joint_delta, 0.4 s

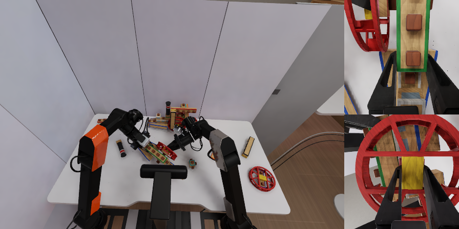R joints 28 127 -106 55 65 19, 293 -4 133, -35 85 -40, 4 -41 -91, 24. L joints -24 118 -112 75 -38 106, 289 93 142, -17 -60 -78, -77 57 -27, 31. Camera -100 -13 808, 70 -1 -72, 3 -100 4

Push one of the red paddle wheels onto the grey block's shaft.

R506518448560479525476 L501496506495502495469
